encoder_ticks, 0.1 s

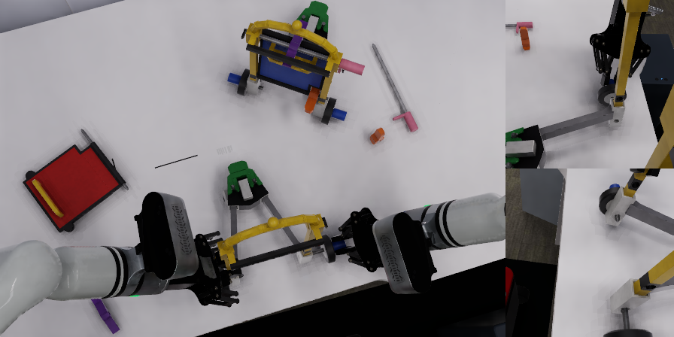R joints 4 111 -108 -73 60 56 262, 256 -117 36, 16 53 -83, 98 3 20, 14. L joints -37 -89 144 69 72 45 -102, 260 55 107, -7 -63 -77, -99 -2 11, 10. Camera 163 50 978, 25 -7 -97, -27 -96 0
2089,3312,815,1222,2733,2685,5033,14,1623,1031,3686,2832,2868,2559,883,10

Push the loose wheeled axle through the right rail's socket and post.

2088,3314,812,1216,2727,2684,5040,0,1623,1031,3686,2832,2868,2559,883,0
